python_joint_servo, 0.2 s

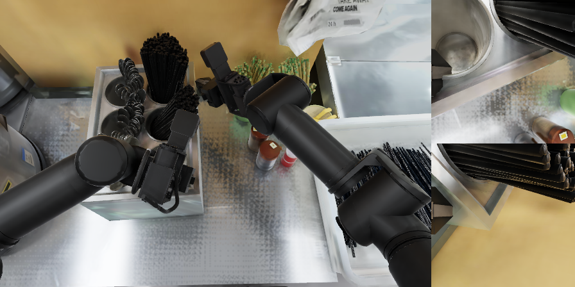R joints -59 -1 55 -51 -41 35 2, 664 97 191, 62 53 -58, 65 -76 1, 0. L joints -55 52 -65 -117 132 51 77, 389 142 198, 32 -6 -95, -34 -94 -5, 0. Camera 155 62 864, 43 -1 -90, -1 -100 0
right.servo_j([-1.038, -0.013, 0.959, -0.888, -0.710, 0.608, 0.042])
right.gripper.move(0.000)
left.servo_j([-0.965, 0.906, -1.132, -2.038, 2.297, 0.882, 1.344])
left.gripper.move(0.000)

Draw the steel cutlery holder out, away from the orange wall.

right.servo_j([-1.058, 0.000, 1.007, -0.893, -0.749, 0.580, 0.066])
left.servo_j([-0.940, 0.912, -1.164, -2.125, 2.297, 0.810, 1.337])
